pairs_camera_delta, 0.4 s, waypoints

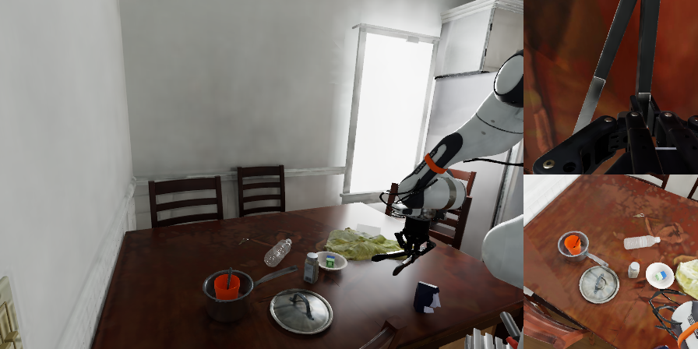R 537 303 950, -4 97 23, 65 19 -73, 11. Camera 601, 3 -97 -22

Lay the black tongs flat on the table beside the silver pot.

position x=-136 y=-52 z=-71 rotation rx=-0.5 ry=+11.0 rz=+2.4 grip=-11
